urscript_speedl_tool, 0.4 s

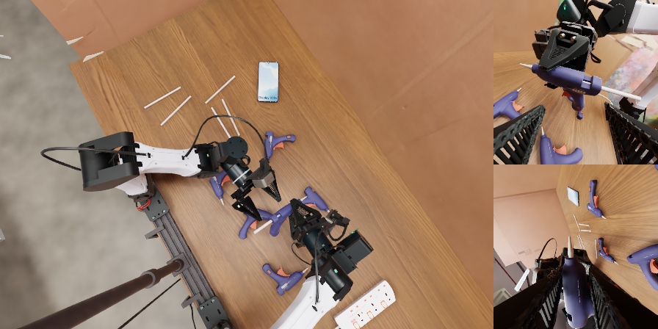R 131 790 50, -44 39 81, -6 89 -46, 31. L 64 802 52, 64 12 -76, -63 -49 -61, 82. Camera 999, 1 98 21, 100 -1 0

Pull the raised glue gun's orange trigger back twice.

speedl(in_tool([-0.001, 0.003, 0.000, 0.01, 0.00, 0.00]), a=5) # right
rq_move(255) # right
speedl(in_tool([-0.002, 0.000, 0.000, 0.00, 0.00, 0.00]), a=5) # left
rq_move(23) # left
